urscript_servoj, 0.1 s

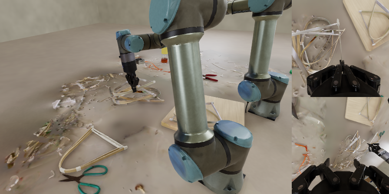R joints 65 -81 90 -104 -55 -39, 637 -282 313, 29 50 -82, -35 85 39, 87. L joints 68 -69 93 -107 -97 -94, 574 187 127, -16 -5 -99, -95 29 14, 1. Camera -107 822 594, 60 -64 -48, -73 -68 0
servoj([1.1422, -1.4129, 1.5753, -1.8213, -0.9686, -0.6768]) # right
rq_move(1) # right
servoj([1.1886, -1.2004, 1.6204, -1.8753, -1.6844, -1.6473]) # left
rq_move(251) # left

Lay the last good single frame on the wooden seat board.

servoj([1.1774, -1.2133, 1.6357, -1.8816, -1.6788, -1.6209]) # left
rq_move(255) # left
